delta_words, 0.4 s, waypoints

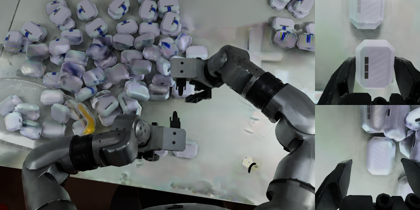R 76 683 248, -40 92 0, 5 2 100, 61. L -1 697 101, 32 94 -9, -13 -5 -99, 43. Camera 732, 0 96 29, 100 0 0

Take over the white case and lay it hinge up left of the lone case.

R right 1 up 3 away 6 tipaway 1 open 1 L up 4 away 12 tipaway 3 ccw 1 close 43
